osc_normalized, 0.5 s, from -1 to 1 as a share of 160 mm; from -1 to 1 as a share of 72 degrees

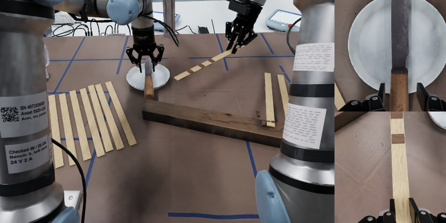R 653 -239 126, -27 33 -91, 78 62 0, 23. L 586 91 87, -4 0 -100, 10 -99 0, 45. Camera -149 -14 601, 70 3 -71, 2 -100 -3

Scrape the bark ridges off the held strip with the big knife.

[-0.004, 0.002, -0.005, 0.000, 0.000, -0.002, 1.00, 0.007, -0.004, -0.141, 0.000, 0.000, 0.000, 0.86]
